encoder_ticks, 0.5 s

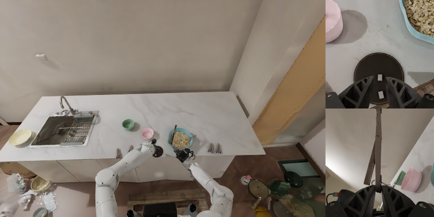R joints -50 -54 21 -55 126 -4 49, 593 -118 135, 76 61 23, 42 -18 -89, 7. L joints 13 -69 3 -67 -104 38 28, 602 15 72, 49 -24 -84, -43 -90 1, 16. Camera -65 -10 1250, 69 -4 -72, -8 -100 -2
1485,1430,2282,1418,3477,2006,2604,7,2196,1268,2082,1289,870,2481,2366,16

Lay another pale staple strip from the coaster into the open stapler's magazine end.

1481,1430,2285,1411,3481,2001,2600,0,2209,1261,2097,1306,882,2483,2346,15
